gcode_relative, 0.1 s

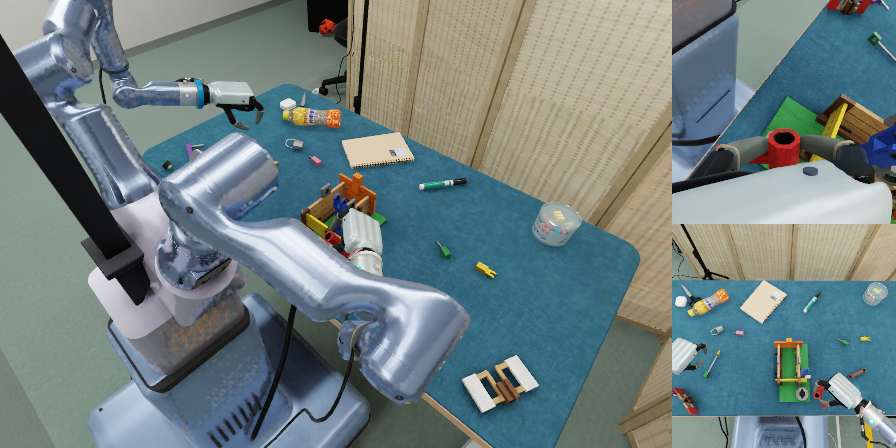R 260 -136 144, -19 73 -65, 84 47 28, 26, tips -6 72 133, -4 121 140, -12 86 85, -30 85 81, -49 91 78. L 382 280 185, 16 -32 -93, 92 -31 26, 19, tips -8 73 133, -6 117 140, 5 86 86, 23 87 81, 41 93 79. Camera -130 -521 780, 49 47 -73, 68 -73 0

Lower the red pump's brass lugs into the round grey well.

T1 G91 G1 X-0.7 Y3.3 Z1.6 A2.4 B2.6 C-2.0 S0.0
T2 G91 G1 X0.0 Y0.0 Z0.0 A0.0 B0.0 C0.0 S22.8
